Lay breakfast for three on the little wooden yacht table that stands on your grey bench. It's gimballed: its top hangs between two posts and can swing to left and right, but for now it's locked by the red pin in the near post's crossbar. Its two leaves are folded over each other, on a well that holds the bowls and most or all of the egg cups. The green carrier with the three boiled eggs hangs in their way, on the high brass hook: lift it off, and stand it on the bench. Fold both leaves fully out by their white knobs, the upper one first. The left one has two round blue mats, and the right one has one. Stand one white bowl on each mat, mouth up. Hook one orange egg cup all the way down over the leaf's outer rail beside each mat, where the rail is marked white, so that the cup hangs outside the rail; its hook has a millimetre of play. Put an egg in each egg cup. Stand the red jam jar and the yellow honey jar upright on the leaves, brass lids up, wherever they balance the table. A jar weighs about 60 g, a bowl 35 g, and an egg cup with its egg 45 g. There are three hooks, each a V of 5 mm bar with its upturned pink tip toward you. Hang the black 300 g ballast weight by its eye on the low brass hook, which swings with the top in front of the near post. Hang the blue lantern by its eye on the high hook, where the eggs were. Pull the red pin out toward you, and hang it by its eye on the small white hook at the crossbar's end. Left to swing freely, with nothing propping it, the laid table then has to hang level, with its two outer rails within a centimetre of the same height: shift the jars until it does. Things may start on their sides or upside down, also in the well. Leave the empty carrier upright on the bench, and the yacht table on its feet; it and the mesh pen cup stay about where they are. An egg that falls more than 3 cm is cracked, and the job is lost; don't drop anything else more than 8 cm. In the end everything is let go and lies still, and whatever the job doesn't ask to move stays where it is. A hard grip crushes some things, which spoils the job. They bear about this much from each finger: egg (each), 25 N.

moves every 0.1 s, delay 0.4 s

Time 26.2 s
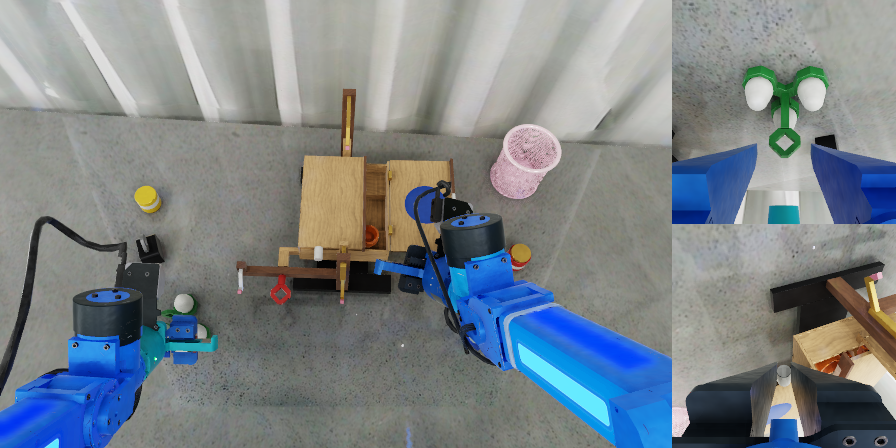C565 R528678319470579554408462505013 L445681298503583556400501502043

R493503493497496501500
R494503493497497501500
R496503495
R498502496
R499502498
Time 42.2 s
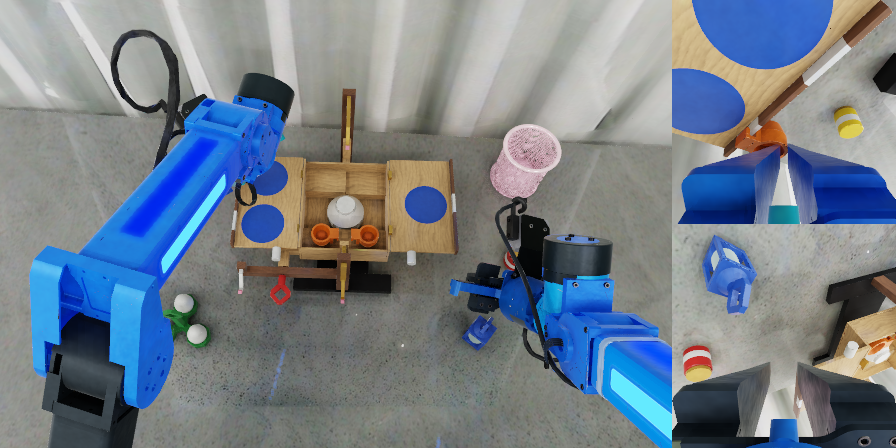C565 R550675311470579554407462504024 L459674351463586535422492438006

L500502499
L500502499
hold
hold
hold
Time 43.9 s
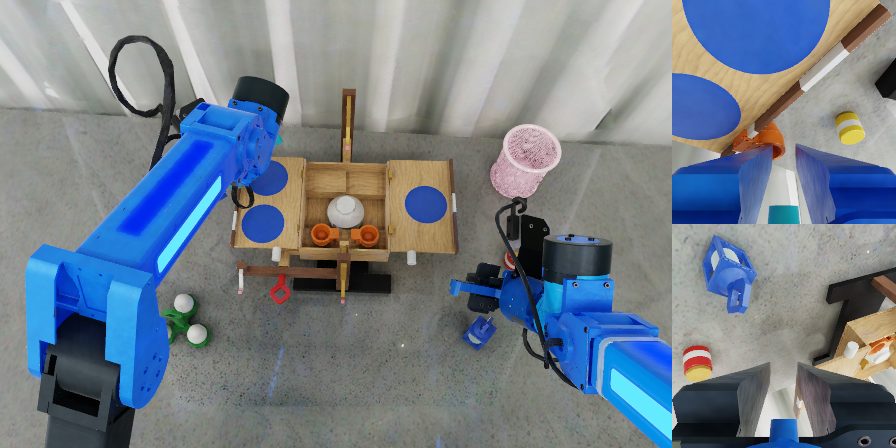C565 R550675311470579554407462504024 L458676351465587535422493438018

L531492460491504493500
L532494460491504493500
L538498466491504493500
L542502472490504492500
L544508484490504493500
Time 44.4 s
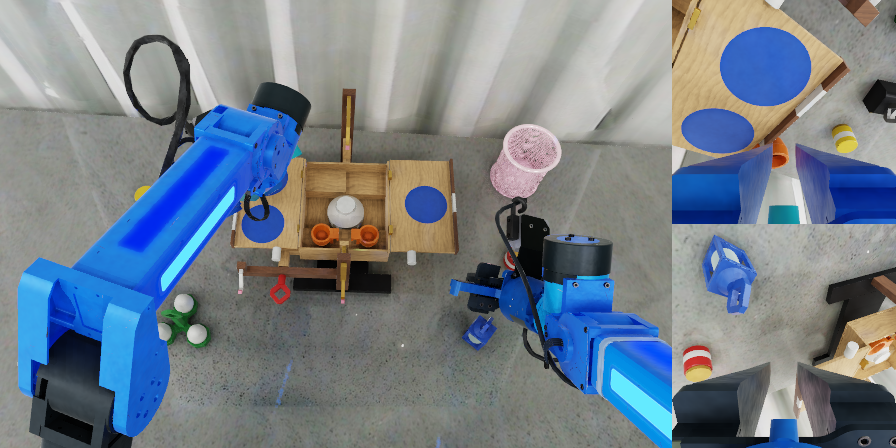C565 R550675311470579554407462504024 L467671341470590531419492442018

L544512493490503493500
L532511499493502495500
L521508500495501497500
L508502501
hold
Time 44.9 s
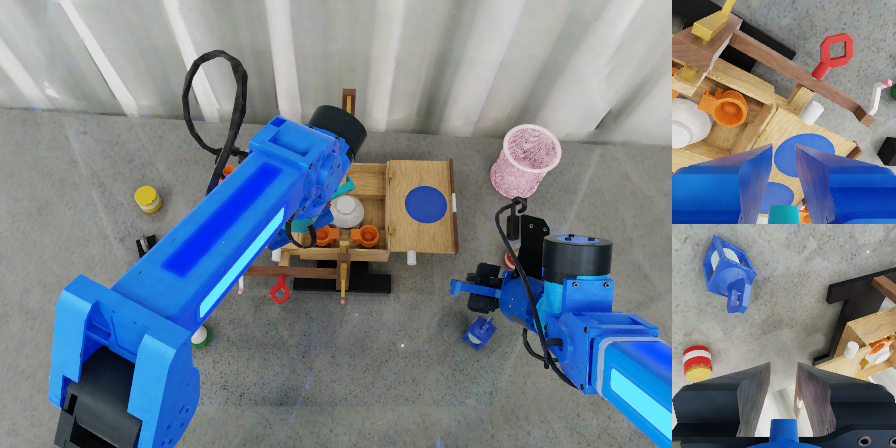C565 R550675311470579554407462504024 L487673328483597518413493451018

L498497501
L498497502
L498497502
L498498502
L498498502
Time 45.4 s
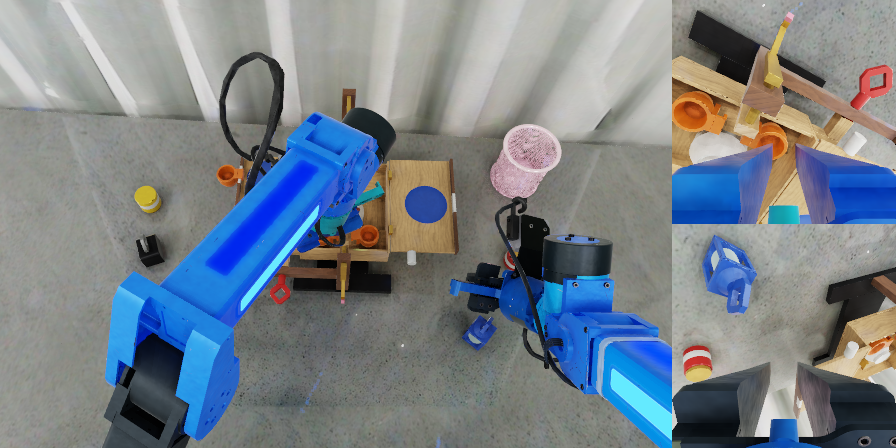C565 R550675311470579554407462504024 L495676327486598511412493454018

L499498501
hold
hold
hold
hold
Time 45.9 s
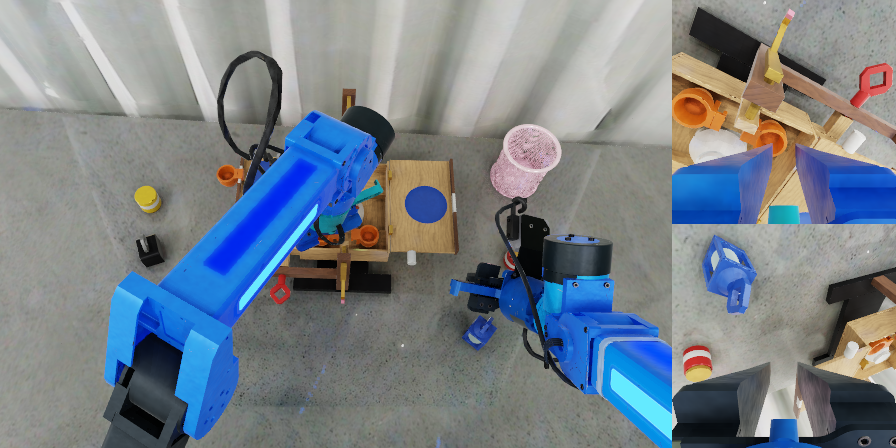C565 R550675311470579554407462504024 L495676328487598512412494453018

hold
L499505501
L498511502
L498514502
L498514502
L499510501
L500506501
L500504500
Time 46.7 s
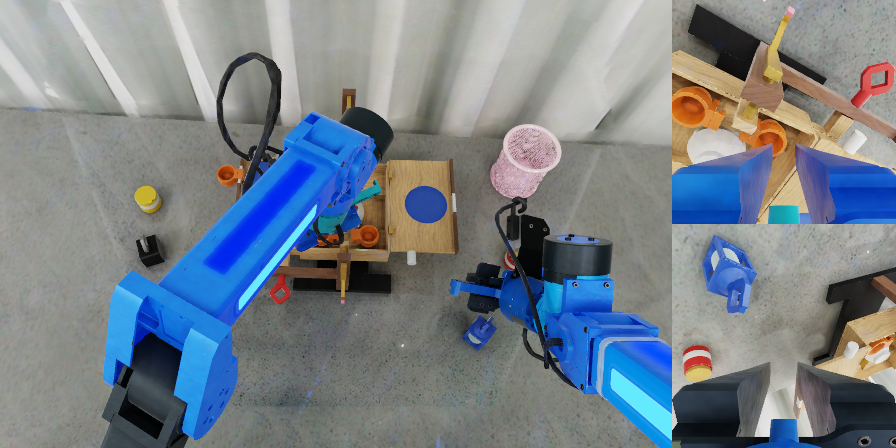C565 R550675311470579554407462504024 L494677328486598512412494452018

L499504500
L500503500500500500482
L500503500499500500482
L500502500499500500494
L500502500
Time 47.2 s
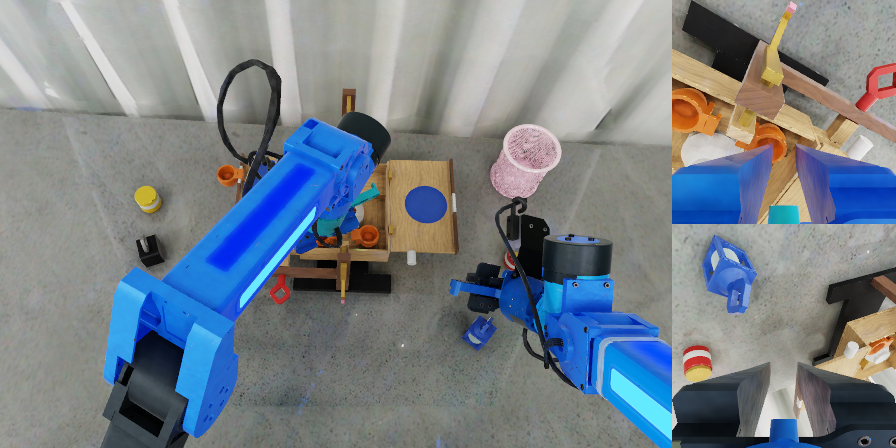C565 R550675311470579554407462504024 L494679328486598512412494452018

L500502500
hold
hold
hold
hold
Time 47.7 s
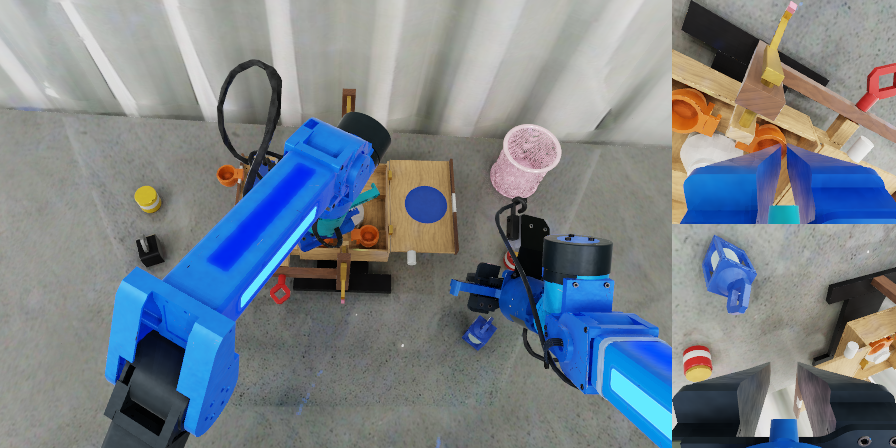C565 R550675311470579554407462504024 L494679328486598512412494452004

hold
L500492502
L500482504
L499471506
L499463507
L477471502
L453481495
L439487498
L439488504504500500497
L443493503503501500497
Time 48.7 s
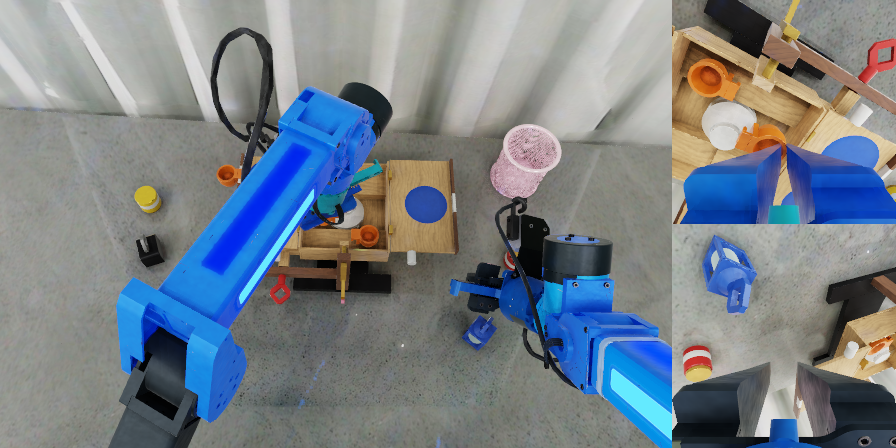C565 R550675311470579554407462504024 L494671332487598512412495452004

L447494502
L461502503
L474508504
L494510503
L502507503
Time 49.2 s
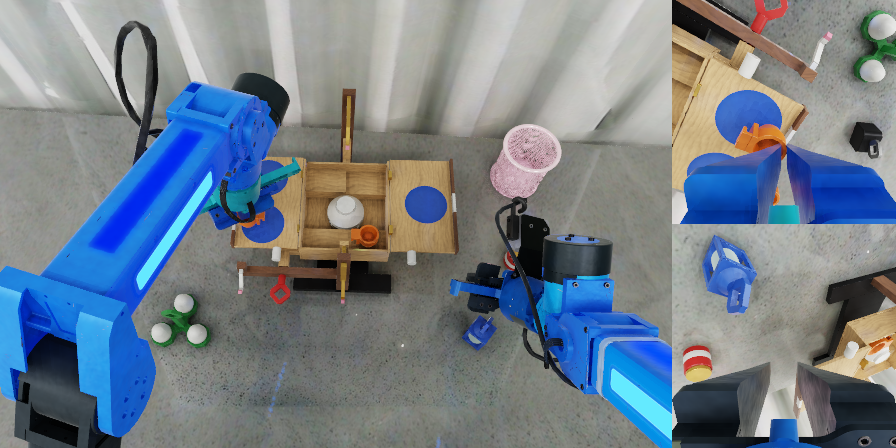C565 R550675311470579554407462504024 L466669330486599509413492451004

L505502502
L504499501
L503497501
L503497500
L504497500
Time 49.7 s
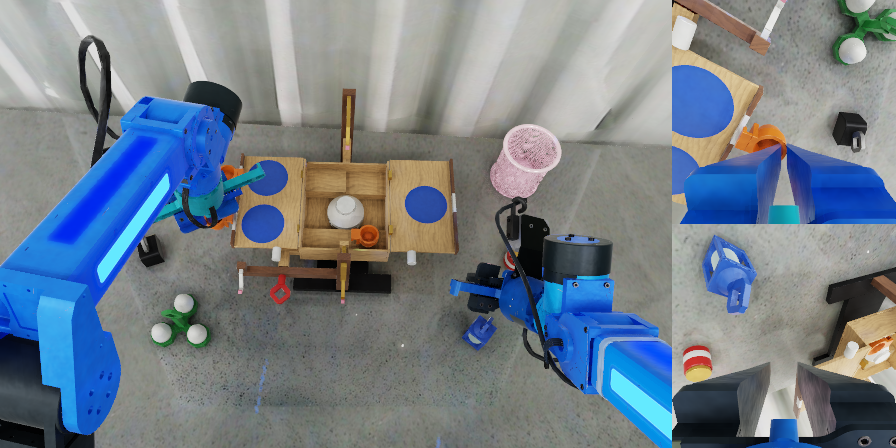C565 R550675311470579554407462504024 L457673332486598511413493451004

L504497500
L503497500
L503498500
L503498500
L501498500
L497498500
L497498500
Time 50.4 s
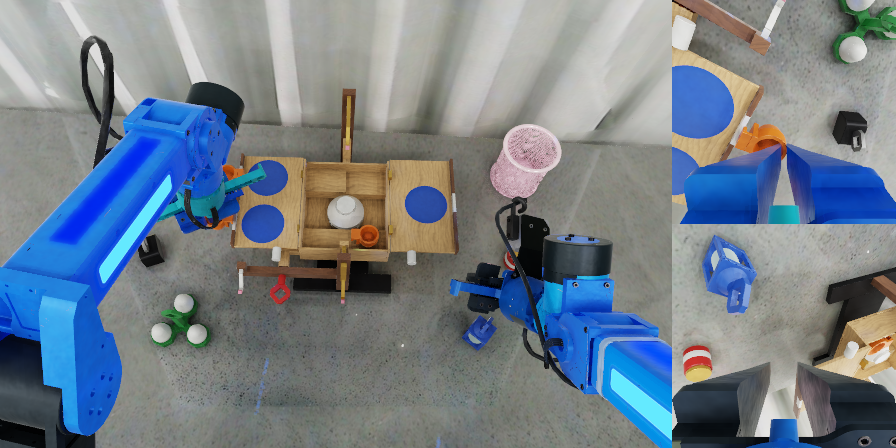C565 R550675311470579554407462504024 L457673332486598511413493452004

L497499500
L498500500
hold
hold
hold
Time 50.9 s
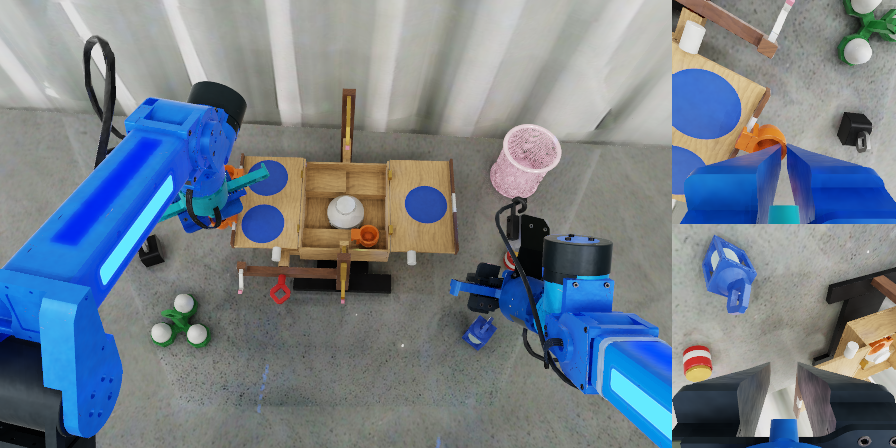C565 R550675311470579554407462504024 L458673332487598512412494452004

hold
L502499500500500499497
L504499499501501499497
L504500500
L504501500
L503503500
L503505499
L503505500
L503506500
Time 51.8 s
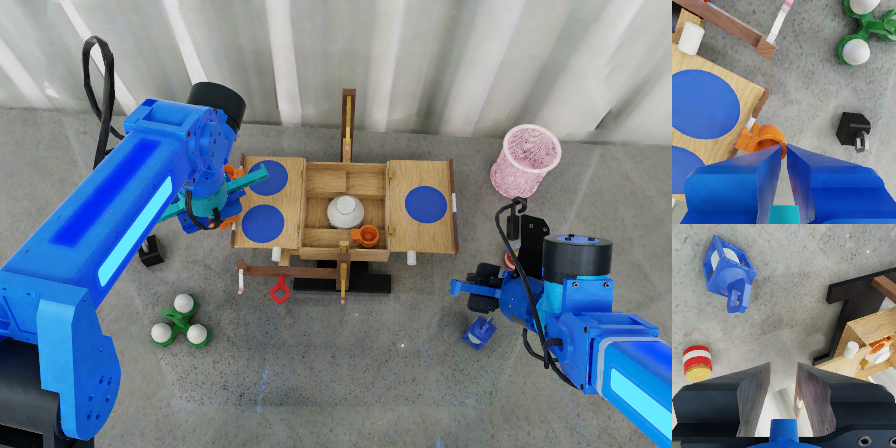C565 R550675311470579554407462504024 L458673331487598512412494452004

L501506500
L500507499
L500505499
L500504500
L500503500
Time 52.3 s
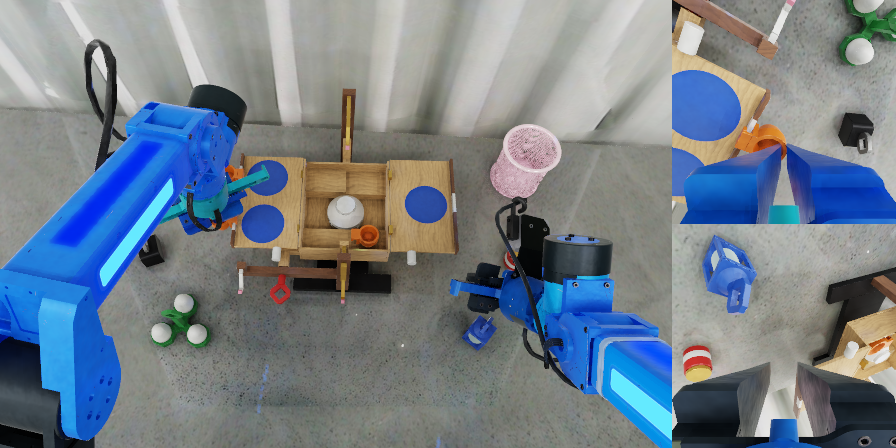C565 R550675311470579554407462504024 L458674332487598513412495452004

L500503500
L500503500
L500502500
hold
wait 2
L500501499499500500514
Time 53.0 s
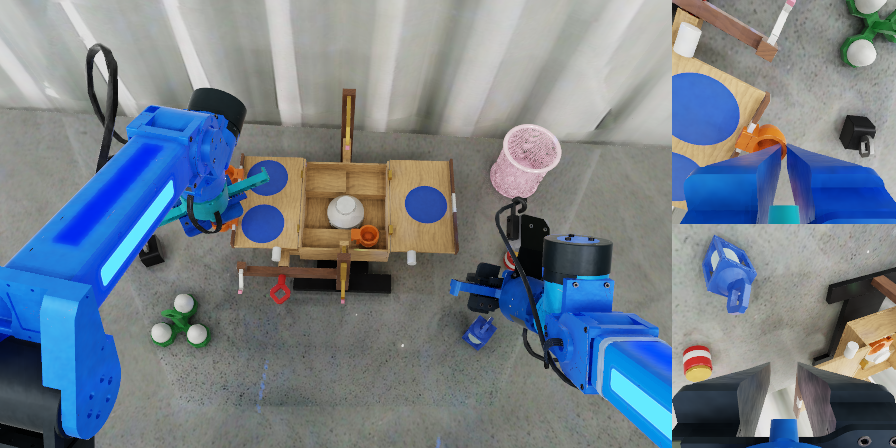C565 R550675311470579554407462504024 L458675332487598513412495452004

L500501499500500500514
L500500500500500500510
hold
hold
hold
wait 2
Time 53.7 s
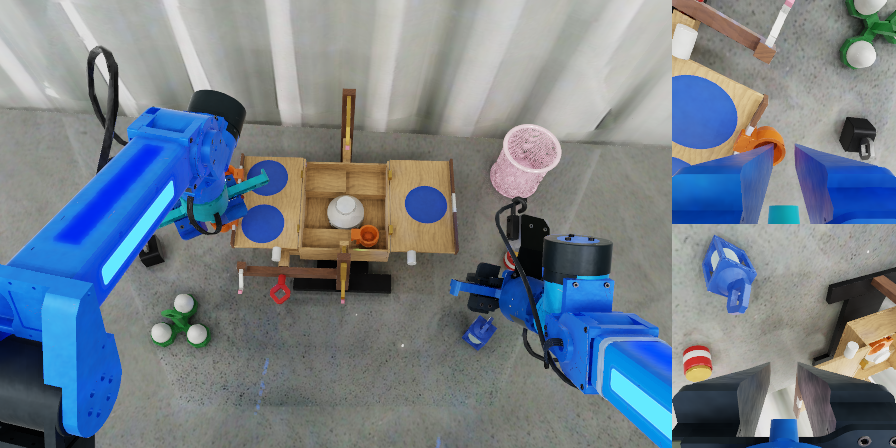C565 R550675311470579554407462504024 L458676331488598512412495453017

R490496497500492496493 L501491499
R480492493500485492494 L502483498
R467489493499475487500 L503474498
R461490493498469483500 L503469498
R460493499497466481500 L501475497
R462499502496466481500 L500482497
R466503507496469482500 L500493497
R470504510497471484500 L500498498
R474507517497470483500
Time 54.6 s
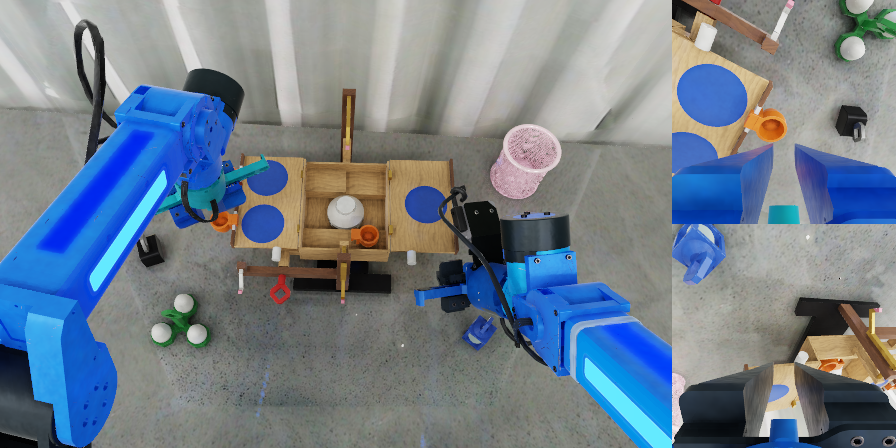C565 R536669311467584543407477472018 L459666332488598513412495453017

R475509521497468482500
R483513525496467481500
R491516527496466481500
R500517521496473485500
R503515512496480489500
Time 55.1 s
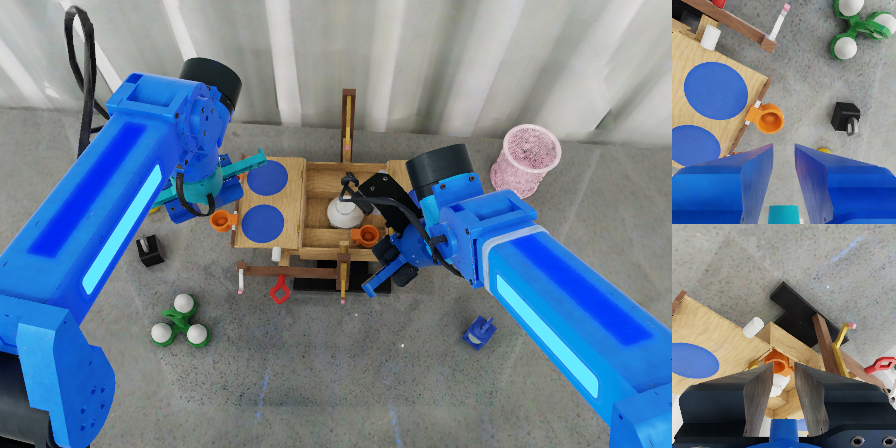C565 R520668320473593526428498431018 L459663331488598512412495453017

R503509503496490494500
R502506498497496497500
R502505495497499499500
R501505496
R501505497
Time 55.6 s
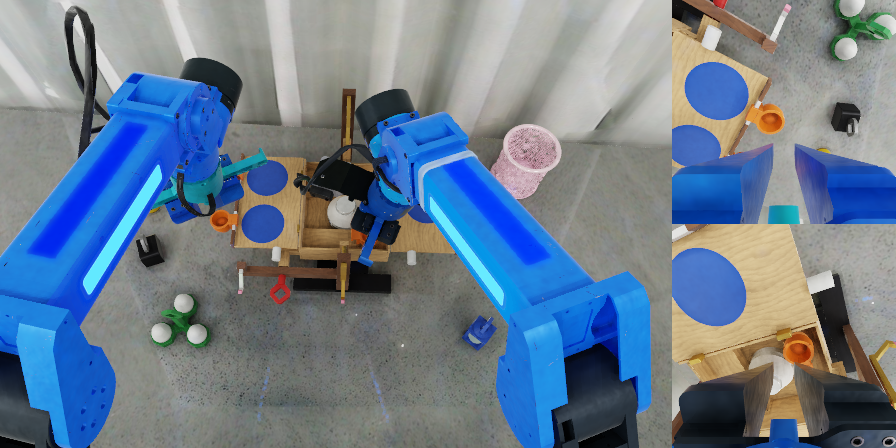C565 R516673333485598515463508408018 L459663331488598512412495453017

R501505497
R500504497
R500501498
hold
hold
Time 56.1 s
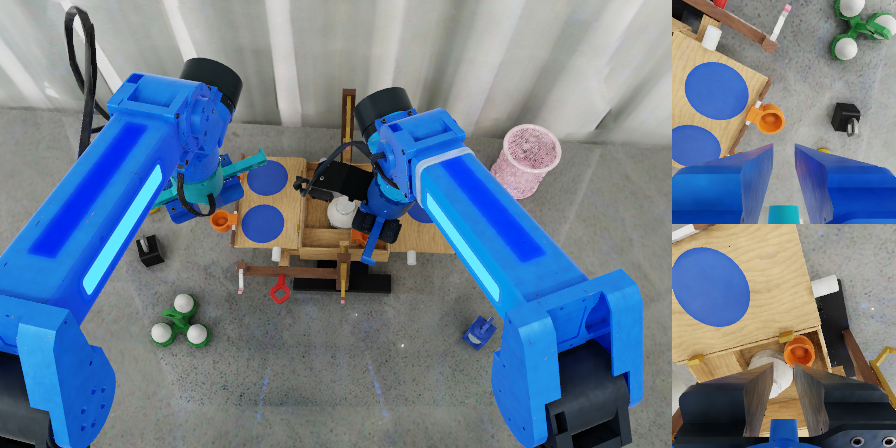C565 R516673332486598513465508407018 L459663331488598512412495453017

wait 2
R499506500
R498512501
R497514503
R497512503
R497506502
R498502502
R498500502
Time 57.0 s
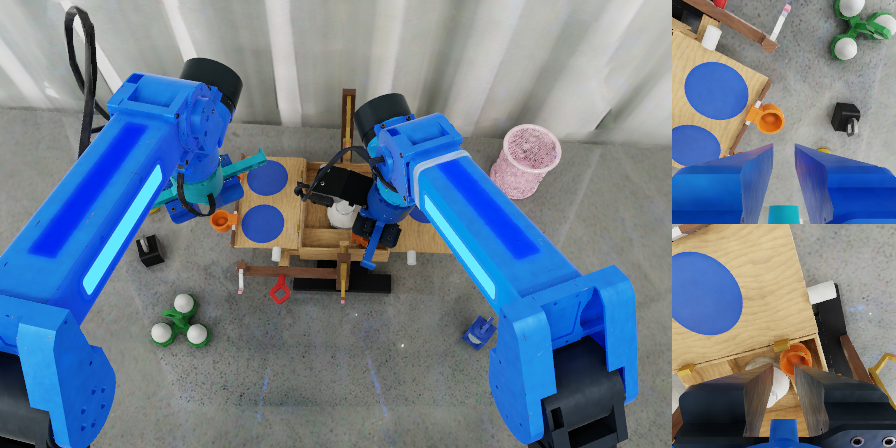C565 R516677332487598511465506407018 L459663331488598512412495453017

R498500501
R498499501501500500482
R498499502501500500482
R499500501501500500494
R500500500501500500494
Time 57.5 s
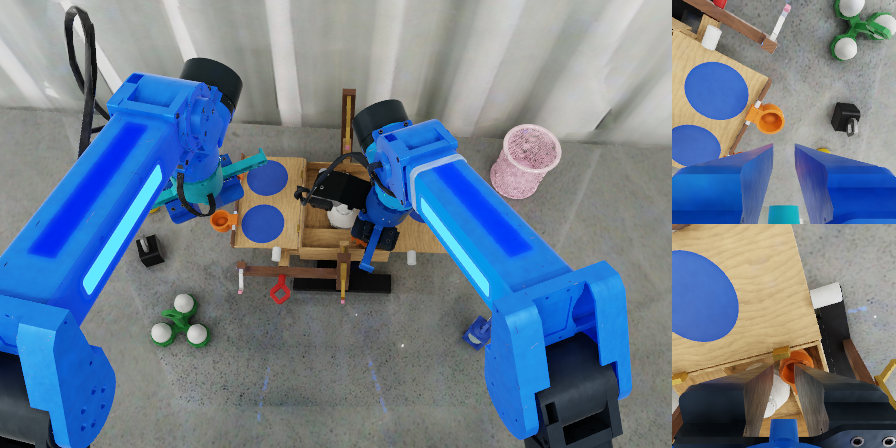C565 R516679332487598511465506406018 L459663331488598512412495453017

R500500500501500500494
hold
hold
hold
hold
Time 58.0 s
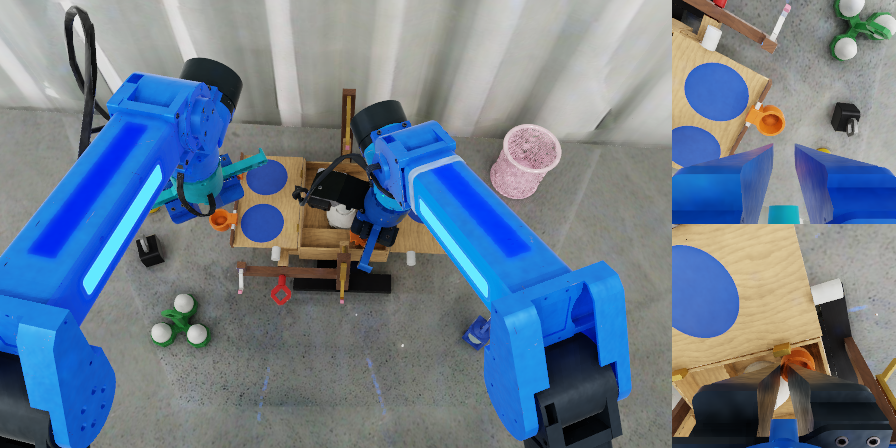C565 R515679332486598512465507406006 L459663331488598512412495453017

hold
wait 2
R499490502
R497481503
R498472506
R501471505
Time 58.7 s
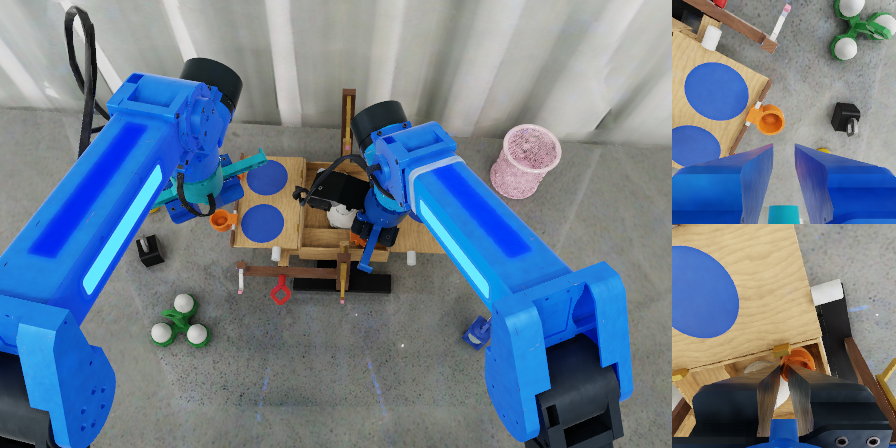C565 R516679332486598513465507406006 L459663331488598512412495453017

R520470504
R539470503498501499494
R551478504
R550484506
R547495505
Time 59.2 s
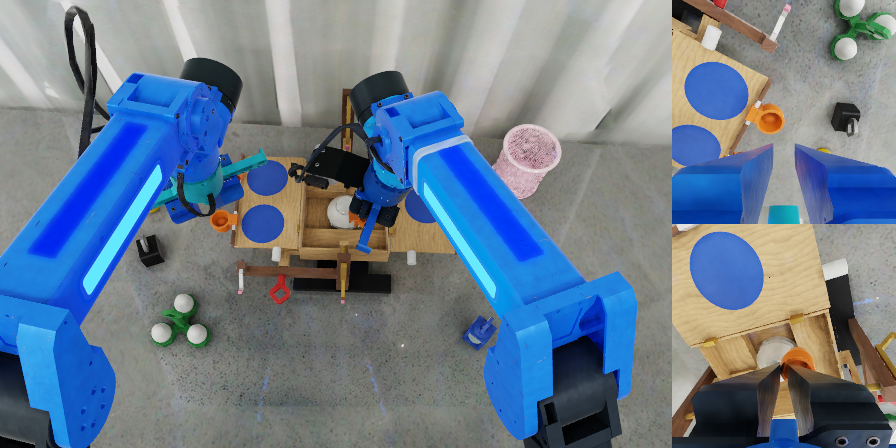C565 R516668335486598514465509407006 L459663331488598512412495453017

R548501505499499501494
R543506506
R537511506
R521519508
R511524510
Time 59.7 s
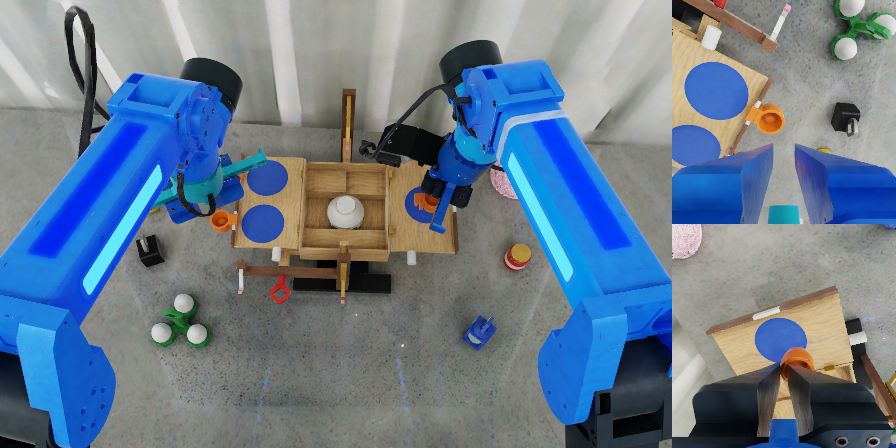C565 R539662338488598513462508408006 L459663331488598512412495453017

R499520509
R493513508
R493505505
R494502503
R496500501
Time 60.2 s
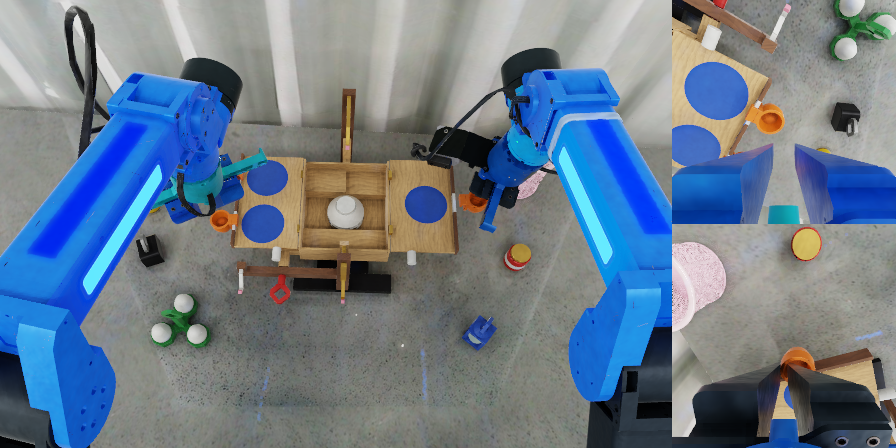C565 R554668341489599512462507408006 L459663331488598512412495453017

R497500501
R497501500
R497501500
R498501500
hold
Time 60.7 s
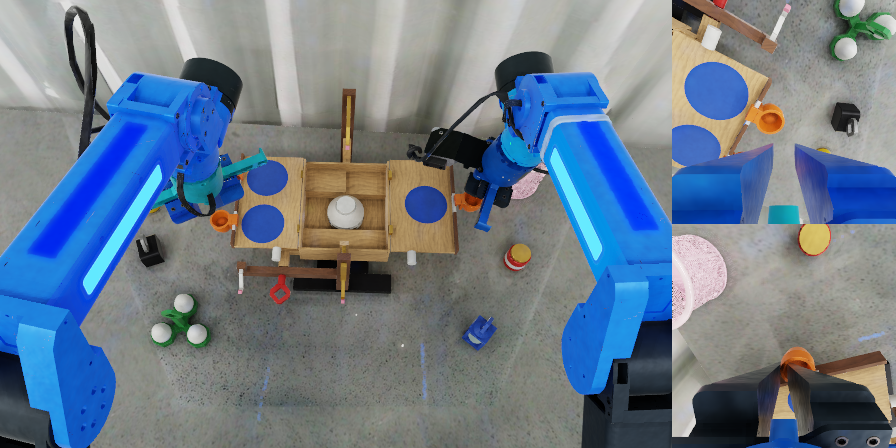C565 R553671343488598513462508408006 L459663331488598512412495453017

hold
hold
hold
R498500499498505499494
R496501498497510499494
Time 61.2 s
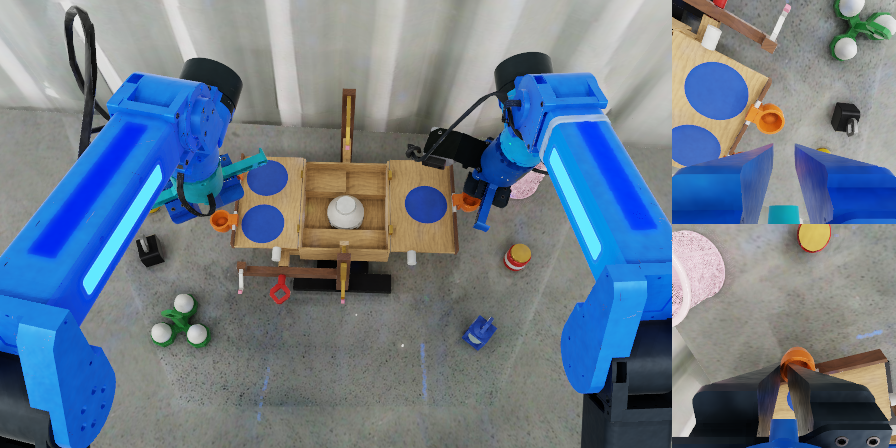C565 R552672343487598513463507408006 L459663331488598512412495453017

R498502498497508498494
R499502499498504499494
R499503499
R498505499
R498506499
R498506500
R499506500
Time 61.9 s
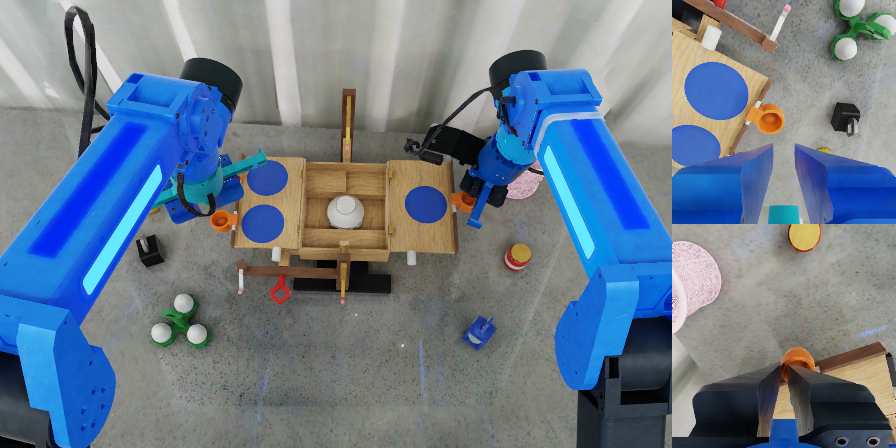C565 R552672343489599511456505410006 L459663331488598512412495453017

R499506501501501502494
R499506501
R499504501501500503494
hold
hold
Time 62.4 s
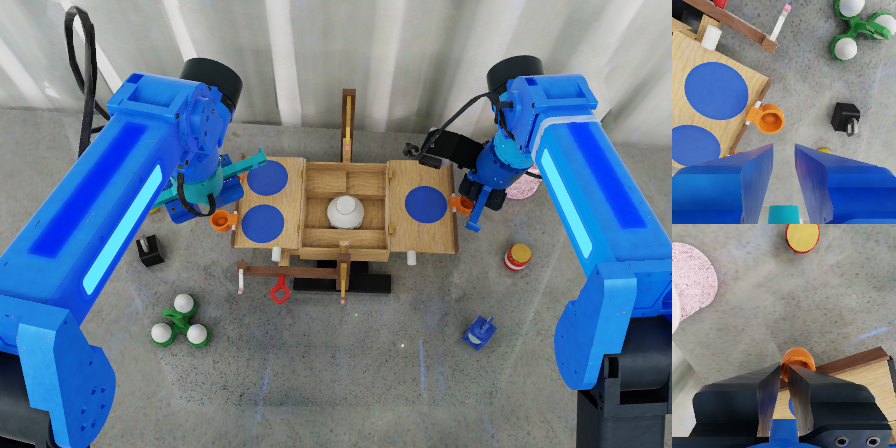C565 R552674342490599511456505410006 L459663331488598512412495453017

hold
hold
R500500501500500499514
R500500501500500499512
R500500500500500499509
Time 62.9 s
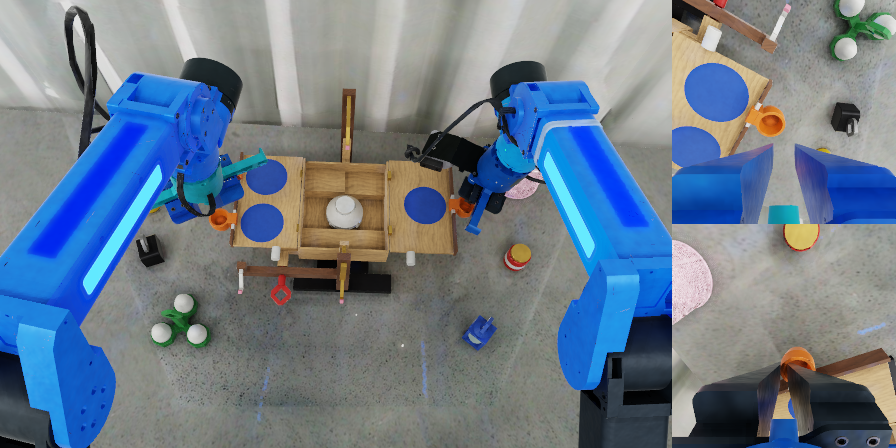C565 R552675342487598511456504411006 L459663331488598512412495453017

hold
hold
hold
hold
hold
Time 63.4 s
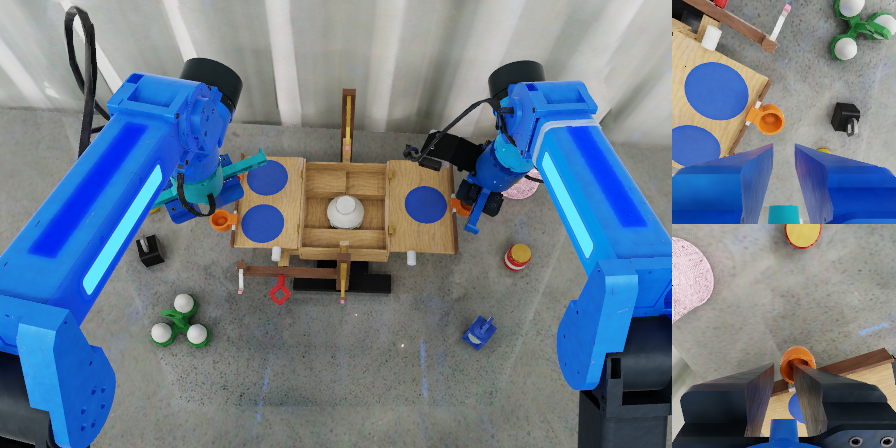C565 R551675342487598511456504410017 L459663331488598512412495453017

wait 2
R501493500 L506502501500493497507
R502486499 L512503502500486495507
R502485498 L522506504500477492500
R503486498 L528507505499470490500
R502490500 L530508505499466488500
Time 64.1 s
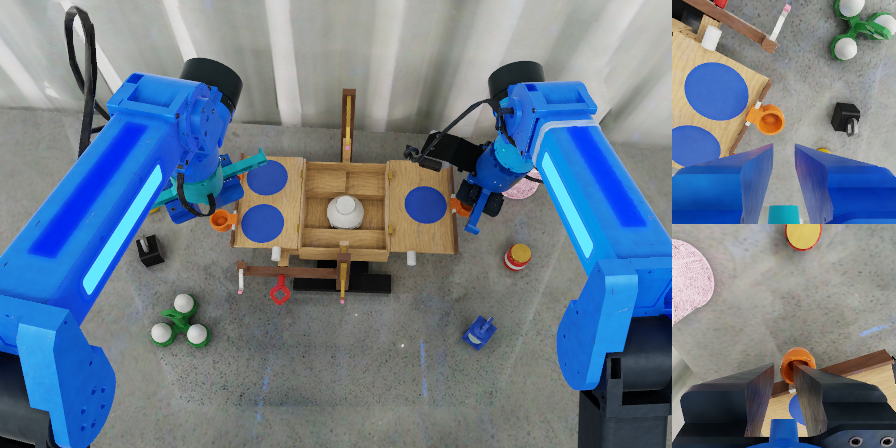C565 R552676342487599511456505410017 L459663331488598512412495453017

R501494500 L529508505499465488500
R501496500 L529508505499464489508
R501497500 L529508505499464489508
R501497500 L530508505499464488505
R501497501 L529508506499464488500
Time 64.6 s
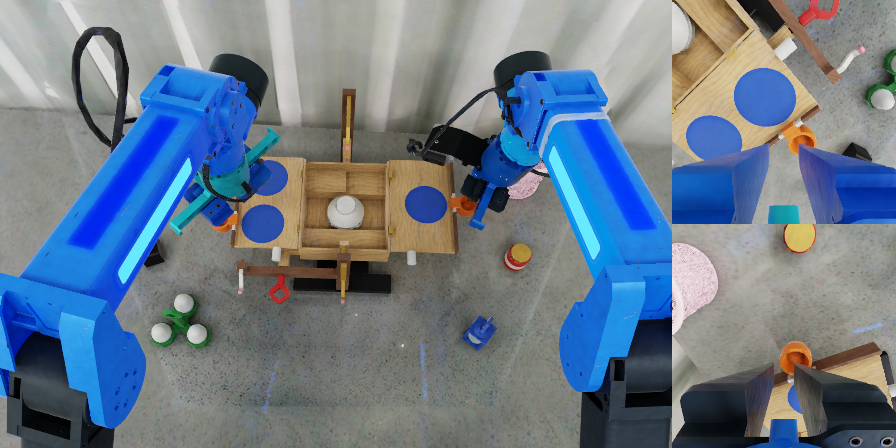C565 R552671342488599511455504411017 L468665333495599509434503425023

R500498501 L529508507500464488500
L530508507500465489500
L530509507499465489508
L529510507499464488508
L529509507499464488505
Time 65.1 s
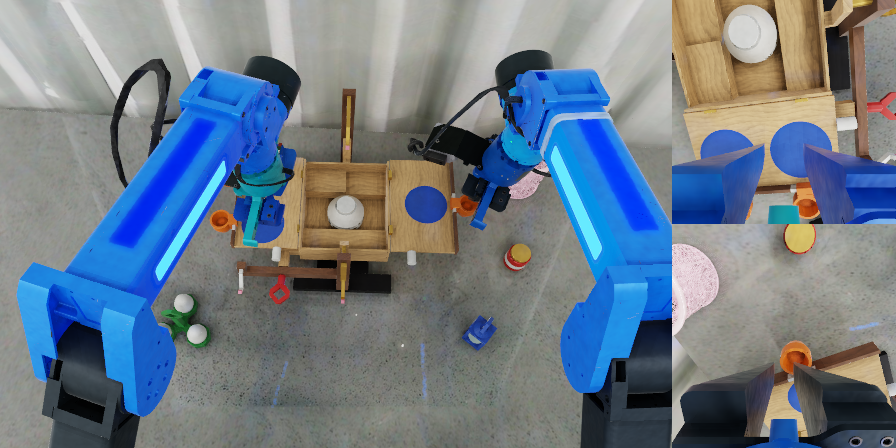C565 R553671342488599511455504411017 L483668336508599509489510401031

L529508508499464488500
L528508506499466489500
L525510505498468489500
L518508504499476492500
L511506503499484495500
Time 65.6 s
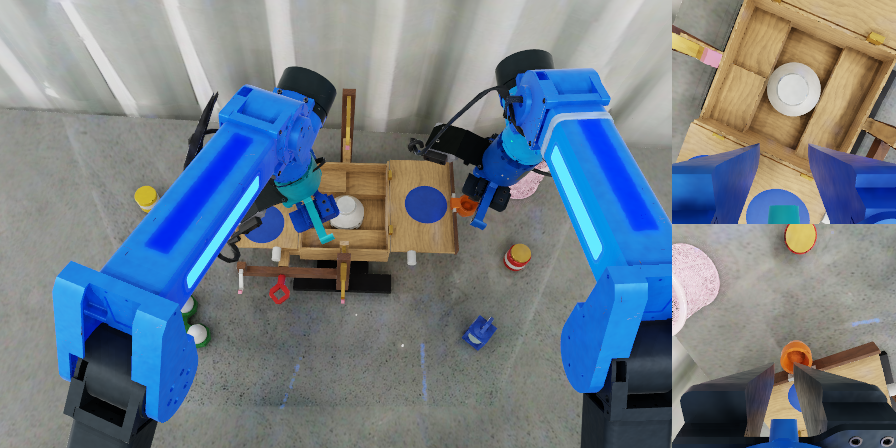C565 R553670342488599511456504411017 L497671339517597517543508410039

L504505501499492498500
L501504500499496499500
L500504499
L500504499
L500503499
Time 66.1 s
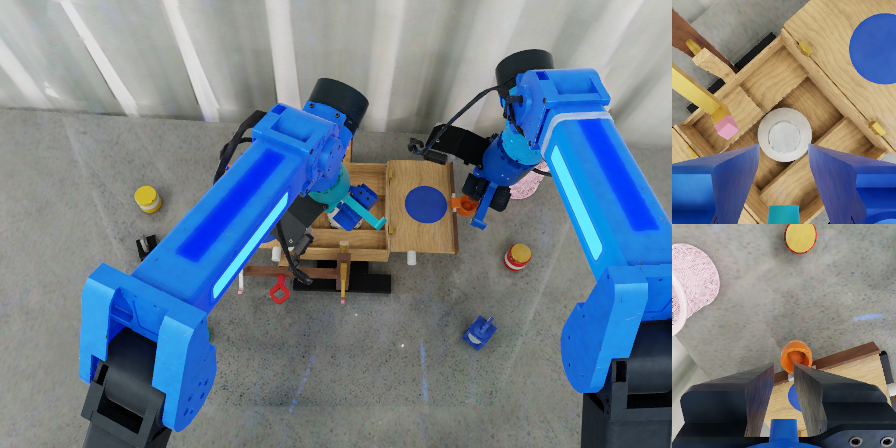C565 R553670342488599511456504411017 L506673341521595524574501432039

L501503499
L501503499
hold
hold
hold
L502504501
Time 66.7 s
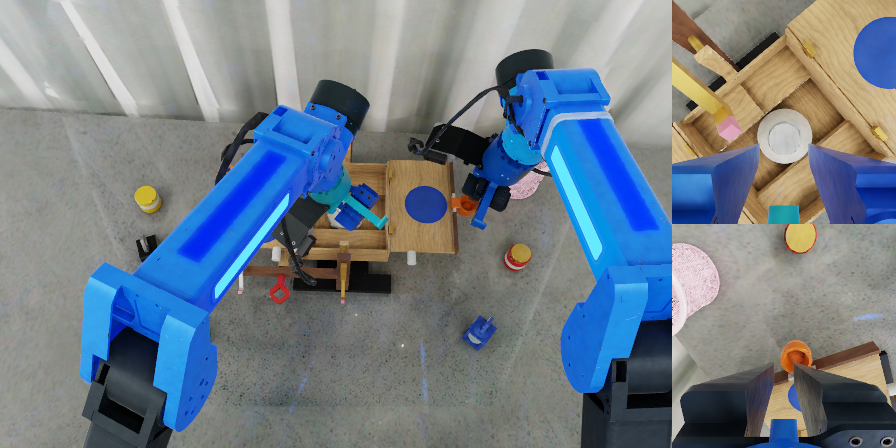C565 R553670342487599511456504411017 L506674341520595524575500434039

L503508503500501499500
L503509503
L503507503
L502503503
L501501502
hold
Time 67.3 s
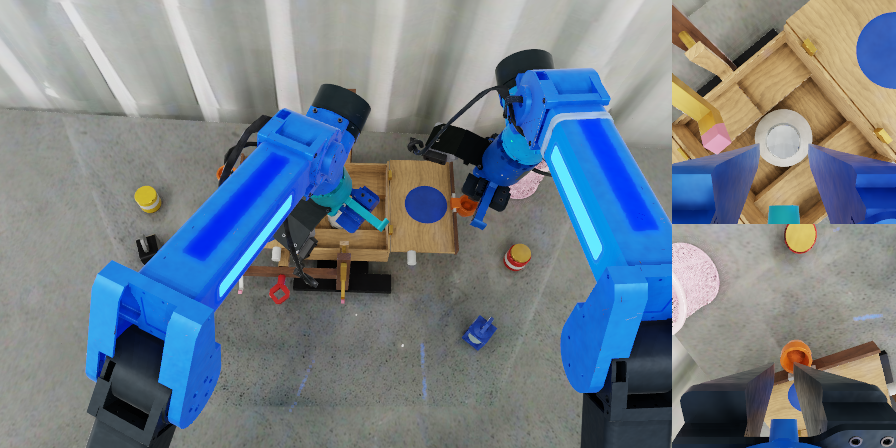C565 R552670342487599511456504411017 L506677341520595523575500434039

L501498501
L501498501500500499490
L500499501500500499490
L500500500500500500494
hold
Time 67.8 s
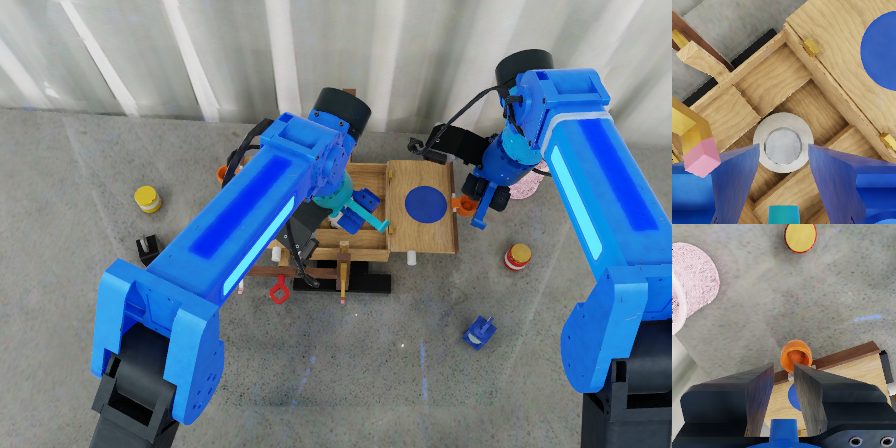C565 R552670342487599511456504411017 L507678342521595523575500434039

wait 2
L499502500
L499503500
L500502500
L499502500
L499501499500500500471
L500500500500500500471
L500500500500500500474
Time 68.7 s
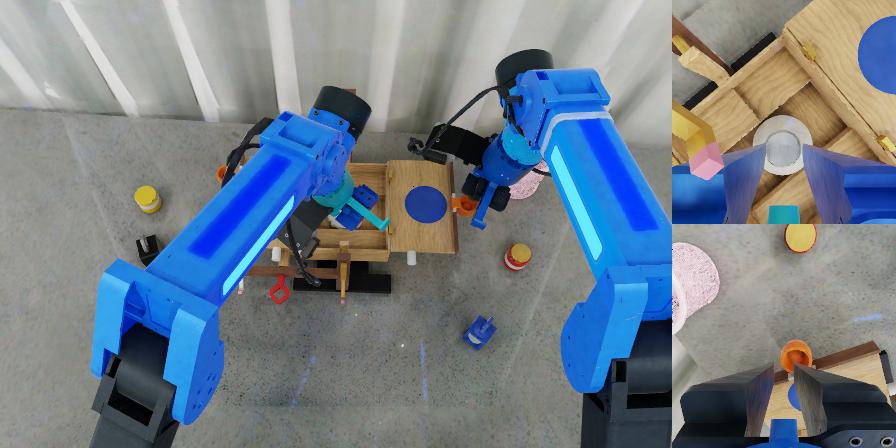C565 R552670342487599511456504411017 L507678342522595523575499434030

L500500500500500500474
L500500500500500500474
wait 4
L500495500
L500490499
L500487500
L500484501
L500487501
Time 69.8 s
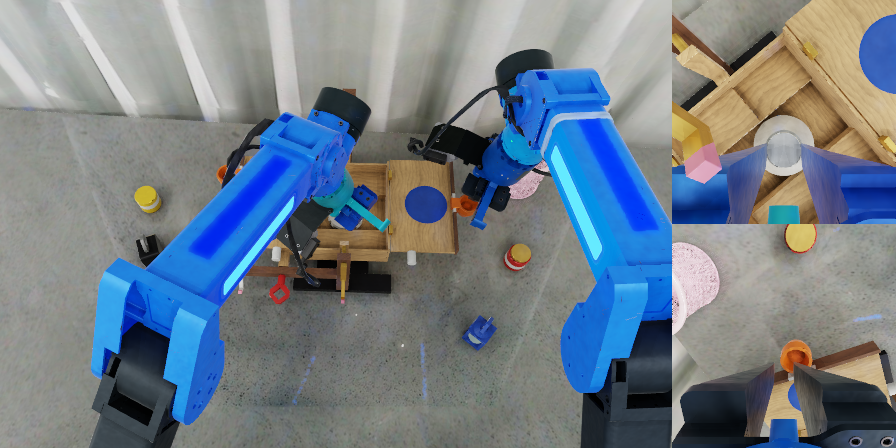C565 R552670342487599511456504410017 L507678342522595523575499434027

L500492501
L501496501
L501496501
L501496501
L501497501
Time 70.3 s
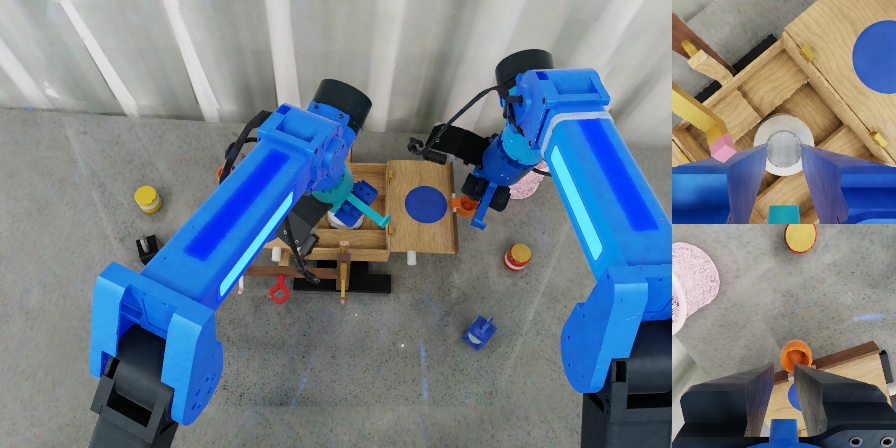C565 R552670342487599511456504410017 L507675342521595523575499434027

L500497501
L500498501
L500498501
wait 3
R498497495496505505500 L501496500506507501490
R495495491492509509500 L501492500512514502490
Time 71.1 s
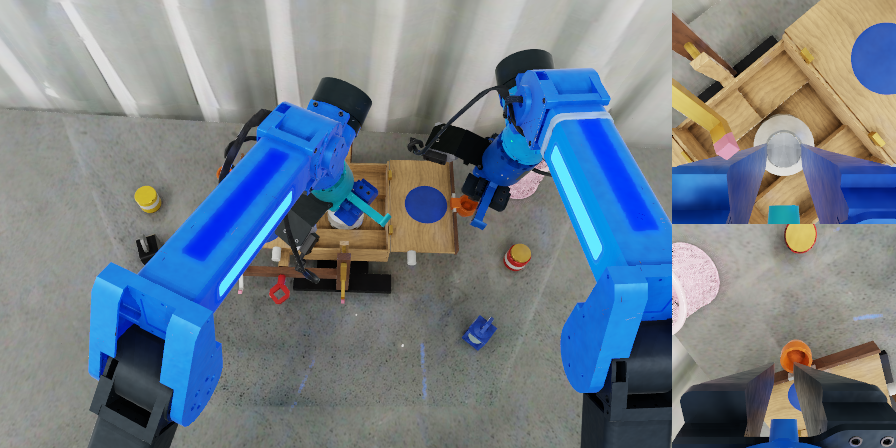C565 R552670342487599511456504410017 L507674342521595523575499434027

R492494483485515515517 L503488502519522503490
R490497475480518518517 L504488503523527504490
R488495471477520521510 L505488503525529505490
R487493473477521521500 L505487503526529505490
R486492475477521521514 L506486503526530504490
R486491478477521521514 L506485503527530504490
R485489483478521522508 L504485503527530504490
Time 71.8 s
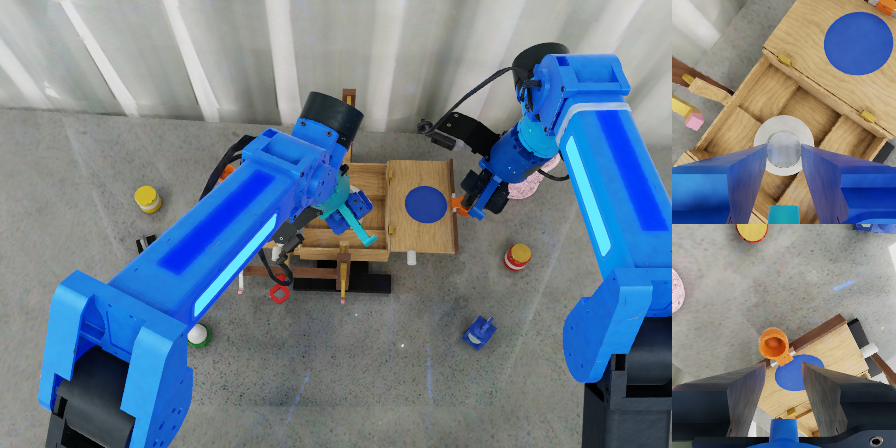C565 R549666337470595501442482421033 L507670341527589537554518418027

R485489485477521522500 L504484503527530504490
R484488490477521521515 L505484502527530504490
R484487495477521521515 L505484501527530504490
R483486500478521521508 L505484500527530505490
R484485503478521522500 L504483500527530505490
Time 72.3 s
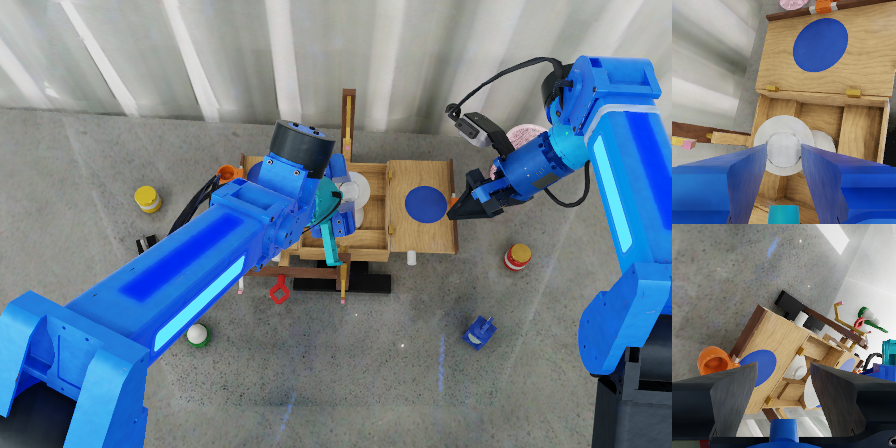C565 R543660329438577488435440454047 L508665340544573552513552416027

R484484507479520521509 L505484499528529505490
R485482511481519519509 L505486498529528505490
R489485510486514514505 L507488496531527505490
R492490507491509510500 L507491495532525505490
R496495503495504505500 L508494494533523506490
